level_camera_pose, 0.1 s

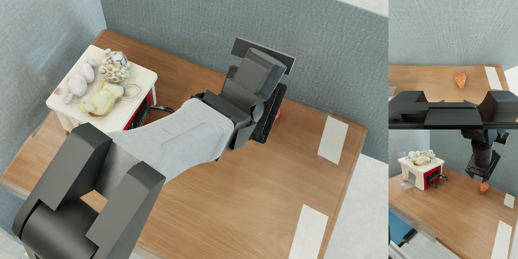R 91 755 419, 27 73 63, 91 2 -41, 45. Camera 846, 0 88 47, 100 0 0
R523689355527573563591502459045

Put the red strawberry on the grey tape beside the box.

R526688357527569568593500464044
